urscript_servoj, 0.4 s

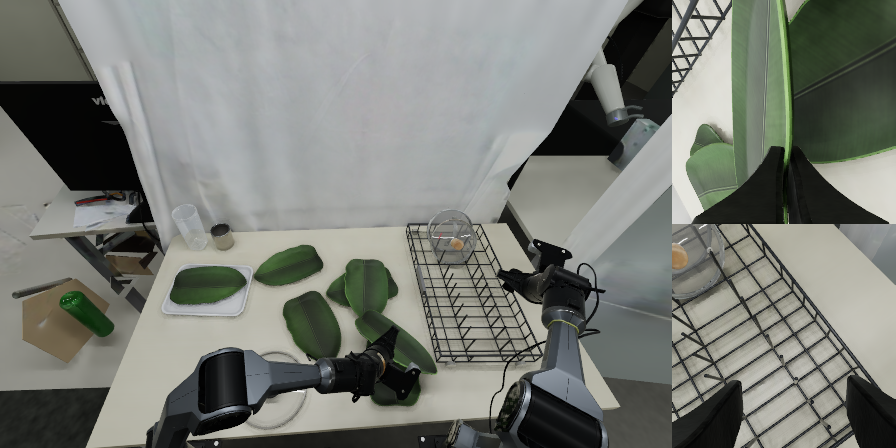R joints -36 79 -66 1 47 -2, 302 -497 274, 48 -30 -82, -53 -85 -1, 61. L joints -76 117 -80 45 33 22, 212 -160 119, 47 -38 -79, -60 52 -61, 3. Camera -98 -7 913, 70 -3 -72, -2 -100 3
servoj([-0.6287, 1.3763, -1.1501, 0.0205, 0.8212, -0.0311]) # right
rq_move(98) # right
servoj([-1.3330, 2.0465, -1.4014, 0.7865, 0.5818, 0.3784]) # left
rq_move(248) # left

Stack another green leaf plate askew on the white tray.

rq_move(96) # right
servoj([-1.3273, 2.0159, -1.3937, 0.7782, 0.5700, 0.3936]) # left
rq_move(255) # left
